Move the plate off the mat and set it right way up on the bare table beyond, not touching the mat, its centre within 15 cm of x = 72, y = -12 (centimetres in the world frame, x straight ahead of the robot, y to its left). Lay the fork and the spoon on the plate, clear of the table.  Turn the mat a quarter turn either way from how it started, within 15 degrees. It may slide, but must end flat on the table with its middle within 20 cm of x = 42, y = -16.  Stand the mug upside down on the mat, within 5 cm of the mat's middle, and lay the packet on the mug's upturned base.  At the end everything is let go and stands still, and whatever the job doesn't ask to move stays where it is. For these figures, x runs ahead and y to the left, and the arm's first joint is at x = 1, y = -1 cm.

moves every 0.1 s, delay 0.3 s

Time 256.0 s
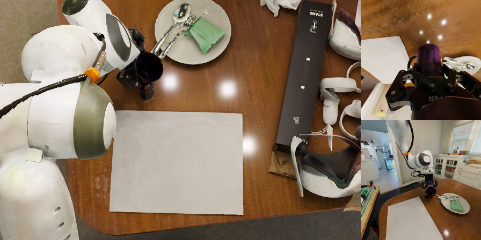C572 R477829390535594494517500599082e450686310

R507490463510506518490
R512492460511508522490
R513492467509507517490
R524494457511509522490
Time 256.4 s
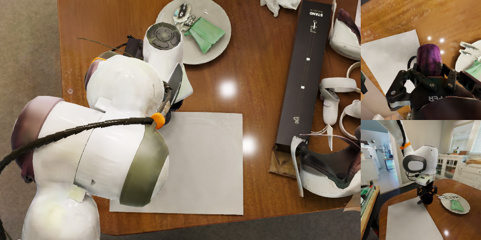C572 R490828371492600501529501596082e472677295

R519495465508507516490
R525497455510509523490
R525499454511510526490
R526501453512511529490e545515458
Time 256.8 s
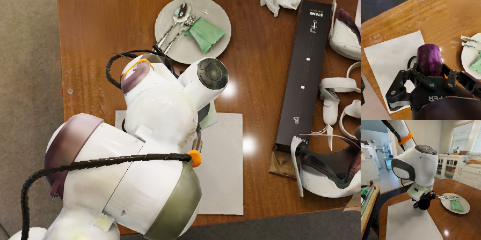C572 R494827362473596511535499594082e482676286

R520512467511511527490e548526468
R511523484511510524490
R500529499507507516490
R494531506503504510490
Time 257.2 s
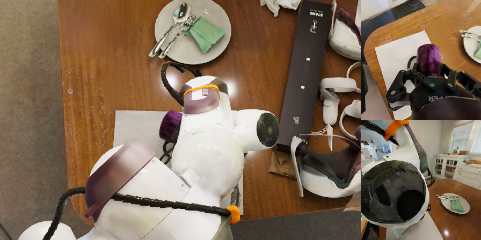C572 R505827346450583526545499589082e496679273

R492525507501502506490
R495519506499501503490
R498513503
R500510500497502500490
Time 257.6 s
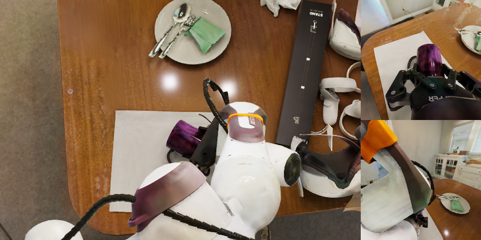C572 R508834342441572536550498587082e507687267

R499507498497501500490
R499505497497501499490
R499505497496501499490
R498505497496501499490
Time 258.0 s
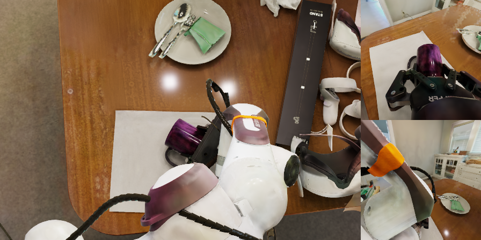C572 R507838344438569538550498586082e511692268

R498505497496501499514
R498505497496501500506
R498504497496502500506
R499504497497501499500
R499502497
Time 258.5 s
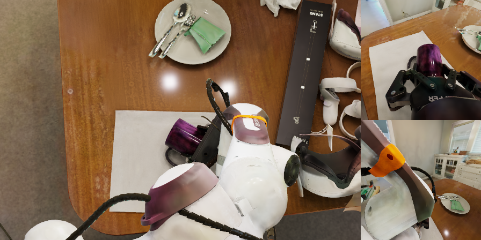C572 R507838344438569537550498586084e511692268

R499501496
R499500496
R499499496
R499499497
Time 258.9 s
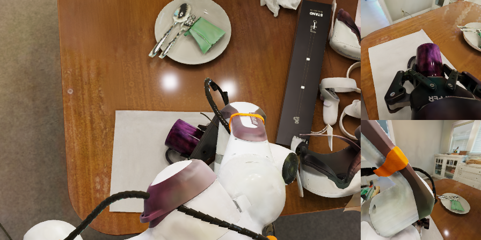C572 R507839345439570536551500586087e511692269

R500498498
R500498498
R501498499
R501498499
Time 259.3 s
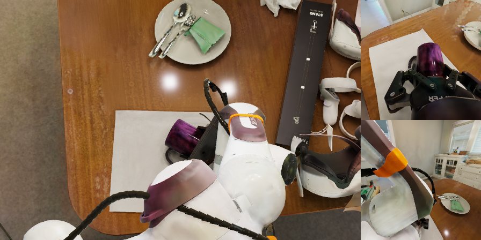C572 R506840344439571536551500586087e511692269

R500498499
R500498499
R500498500
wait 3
R498499501
hold
hold
R505493497
R511487494
R519477489
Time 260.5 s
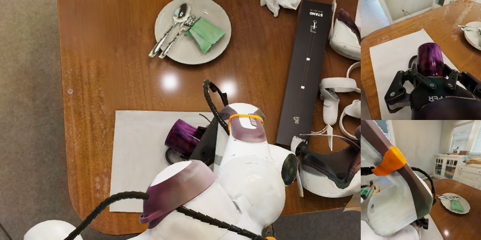C572 R506840343439571536551500586087e511692269

R523469485
R516472488496500495500
R508478493492500488500
R493487500486499479500
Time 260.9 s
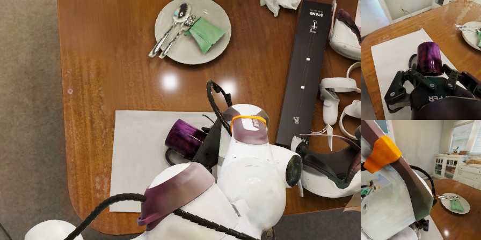C572 R510837342440572536551500586087e509690268

R484494506481499470500
R478496510478499464500
R477495510477499462500
R482494507479499464500
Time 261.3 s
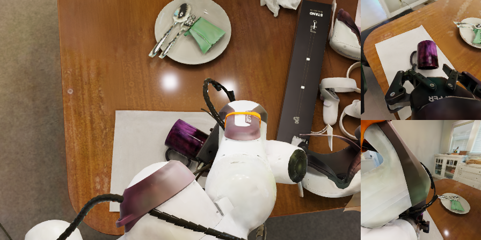C572 R514832340450581531552500585087e502682269

R489492505485500472500
R494494504488500476500
R500495502490501480500
R499499503489501479500
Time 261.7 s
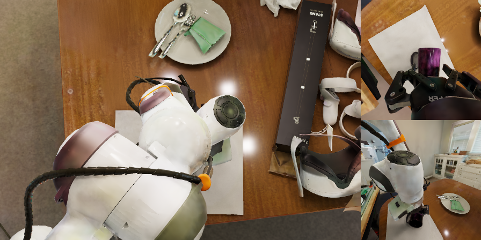C572 R506832343482598508551502586087e483674282

R498499505491500481500
R493499508487500476500
R491499510483500471500
R491500511479500465500
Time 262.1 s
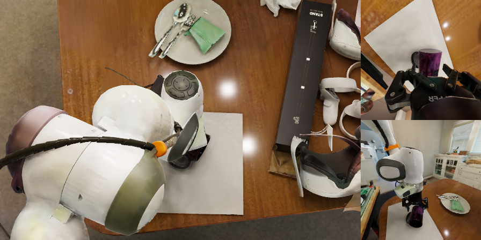C572 R504831344502600497551502586087e470672288

R493500517478500463500
R497501521479499463500e430540547
R504502521483499468500e440542543
R508503520486498473500
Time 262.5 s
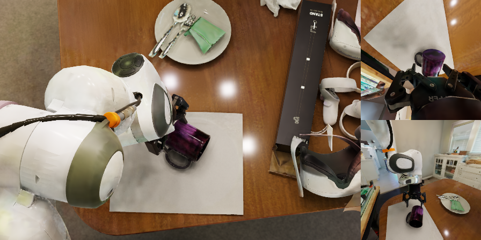C572 R499830343526595483552501586087e456672294

R513503517490498481500
R515501515494498488500
R515499512496498493500
R513497510497498495500
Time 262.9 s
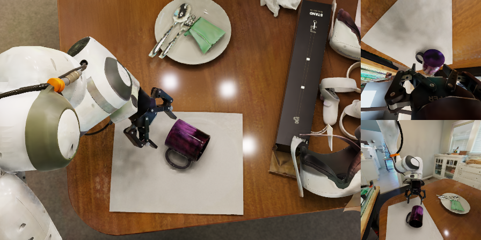C572 R493830346554577466553501585087e438680304

R510496509497498496500
R508497509497498497500
R505499508498498498500
R503500505498498499500
